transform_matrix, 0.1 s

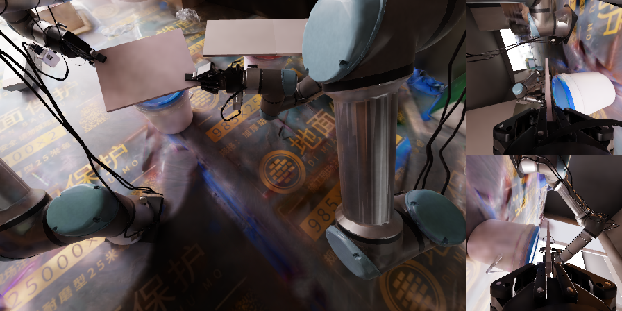R 396 189 235, 5 100 1, -23 0 97, 12. L 447 463 264, -39 -91 -14, 24 5 -97, 11. Camera -64 32 651, 43 3 -90, 2 -100 -2
right matrix: -0.971 -0.234 0.055 0.396 0.055 0.004 0.998 0.189 -0.234 0.972 0.009 0.235; gripper: 0.012
left matrix: -0.889 0.238 -0.390 0.447 0.412 0.048 -0.910 0.463 -0.198 -0.970 -0.141 0.264; gripper: 0.011

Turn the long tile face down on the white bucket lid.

right matrix: -0.934 -0.350 0.078 0.393 0.088 -0.014 0.996 0.193 -0.347 0.937 0.044 0.245; gripper: 0.000
left matrix: -0.846 0.354 -0.398 0.450 0.446 0.064 -0.893 0.465 -0.291 -0.933 -0.212 0.285; gripper: 0.000
